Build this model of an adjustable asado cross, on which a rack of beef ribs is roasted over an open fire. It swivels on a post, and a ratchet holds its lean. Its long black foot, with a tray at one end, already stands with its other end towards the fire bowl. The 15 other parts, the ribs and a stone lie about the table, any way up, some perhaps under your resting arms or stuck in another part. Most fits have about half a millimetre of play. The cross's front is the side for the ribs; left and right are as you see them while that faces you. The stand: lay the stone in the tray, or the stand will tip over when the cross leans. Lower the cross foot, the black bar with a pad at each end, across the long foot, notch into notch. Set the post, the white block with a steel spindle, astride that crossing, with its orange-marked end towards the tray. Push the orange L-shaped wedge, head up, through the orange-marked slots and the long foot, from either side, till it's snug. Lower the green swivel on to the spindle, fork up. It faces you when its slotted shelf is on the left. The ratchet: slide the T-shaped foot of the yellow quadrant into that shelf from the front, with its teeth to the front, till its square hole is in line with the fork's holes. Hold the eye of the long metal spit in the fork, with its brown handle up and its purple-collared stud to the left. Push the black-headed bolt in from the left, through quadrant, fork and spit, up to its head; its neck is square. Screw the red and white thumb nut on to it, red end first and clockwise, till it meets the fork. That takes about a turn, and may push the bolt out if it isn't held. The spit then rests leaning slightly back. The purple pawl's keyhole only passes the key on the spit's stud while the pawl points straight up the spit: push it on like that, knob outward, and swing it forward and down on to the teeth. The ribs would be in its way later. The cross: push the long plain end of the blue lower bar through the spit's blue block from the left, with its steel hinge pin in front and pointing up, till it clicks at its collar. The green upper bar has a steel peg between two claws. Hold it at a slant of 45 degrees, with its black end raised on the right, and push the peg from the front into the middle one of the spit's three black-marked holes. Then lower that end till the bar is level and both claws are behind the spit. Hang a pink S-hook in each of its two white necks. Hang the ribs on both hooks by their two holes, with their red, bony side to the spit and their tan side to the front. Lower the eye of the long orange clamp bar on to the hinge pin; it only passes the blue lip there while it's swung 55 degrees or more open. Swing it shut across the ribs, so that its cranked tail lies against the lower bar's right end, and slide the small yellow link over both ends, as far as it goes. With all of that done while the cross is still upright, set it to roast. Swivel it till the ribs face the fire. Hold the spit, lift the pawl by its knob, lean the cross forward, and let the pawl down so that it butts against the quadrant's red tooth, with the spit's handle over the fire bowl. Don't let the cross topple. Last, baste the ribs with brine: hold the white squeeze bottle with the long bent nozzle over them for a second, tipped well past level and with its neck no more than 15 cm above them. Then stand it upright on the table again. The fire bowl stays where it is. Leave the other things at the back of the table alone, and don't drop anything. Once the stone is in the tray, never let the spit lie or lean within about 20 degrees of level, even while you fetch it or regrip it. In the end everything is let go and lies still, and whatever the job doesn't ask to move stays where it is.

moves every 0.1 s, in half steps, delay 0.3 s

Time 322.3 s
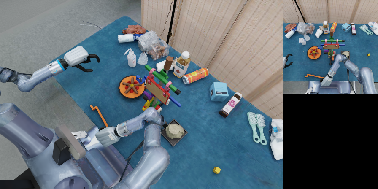C563 R461709299505594534419523446010e508626254 L440671378559580496568453557051e345607340

R551456497510486487495 L538482507488506521494
R555454498511484486495 L541480504488504524494
R555456498513484487495 L542478502489504523500
R555456498514482486495 L545472494486502523495
